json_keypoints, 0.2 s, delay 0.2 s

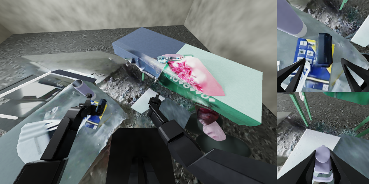R 533 -154 101, 71 -31 -64, -40 -92 0, 37. L 410 339 225, 46 -4 -88, -10 -99 -1, 98. Base. Camera 218 26 790, 50 -2 -87, -1 -100 1
{"right": {"points": [448.2, -117.5, 177.7, 544.4, -128.5, 101.4, 521.6, -180.3, 101.1]}, "left": {"points": [354.4, 343.8, 330.7, 404.1, 280.2, 224.0, 416.2, 398.0, 225.2]}, "base": [0.0, 0.0, 0.000]}

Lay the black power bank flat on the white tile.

{"right": {"points": [448.1, -116.0, 190.2, 536.9, -143.4, 113.7, 528.9, -161.8, 113.6]}, "left": {"points": [355.3, 340.6, 330.2, 405.2, 275.3, 224.2, 417.5, 394.5, 224.3]}, "base": [0.0, 0.0, -0.001]}
